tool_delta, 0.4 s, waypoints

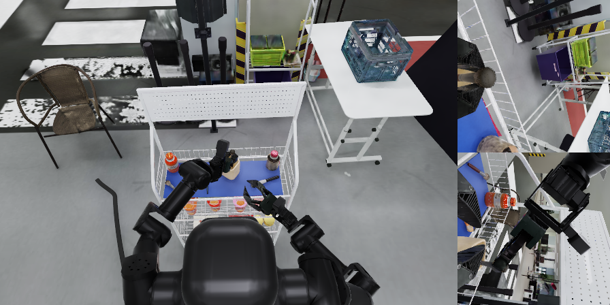R 59 1087 565, -72 -1 69, 69 -10 72, 37. L -5 1115 759, 33 58 74, 92 -1 -40, 14. Camera 1277, -2 82 57, 100 2 0

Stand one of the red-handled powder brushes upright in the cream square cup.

R495506498498499500501 L464495521501499500487
